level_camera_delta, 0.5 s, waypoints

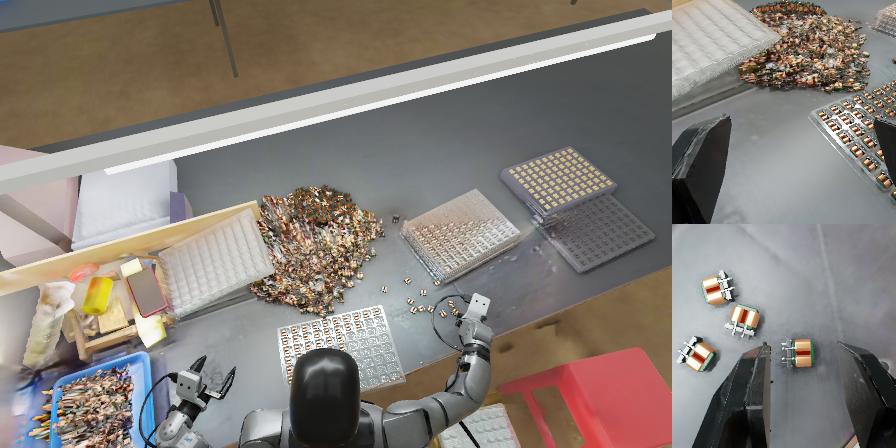R 388 1098 409, 24 84 48, 89 1 -46, 35. L -298 952 243, 34 25 91, 94 -9 -33, 80. Camera 1133, -1 82 57, 100 1 0

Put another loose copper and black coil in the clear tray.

R501522498500499499501 L500500500
